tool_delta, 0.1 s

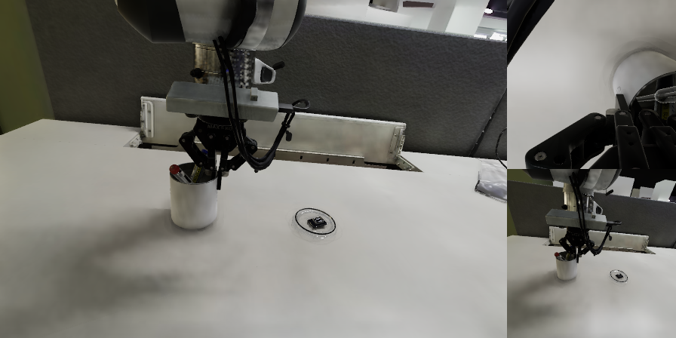R -41 229 389, -2 100 -1, -100 -2 -3, 6. Camera 311, 5 45 89, 99 -11 0

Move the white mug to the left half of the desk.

R492497508502499499494
